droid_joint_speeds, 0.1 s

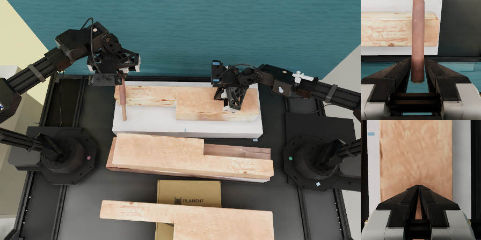R joints -29 -3 24 22 46 -46, 194 -88 154, 3 50 -87, 100 -2 2, 0. L joints 46 -8 13 -1 86 136, 230 239 221, -6 1 -100, -1 100 1, 18. Camera -182 29 915, 35 1 -94, 2 -100 0

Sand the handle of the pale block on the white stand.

[0.01, 0.01, -0.01, -0.02, 0.02, 0.02, 1.00, 0.08, -0.16, 0.15, 0.05, -0.06, 0.00, 1.00]
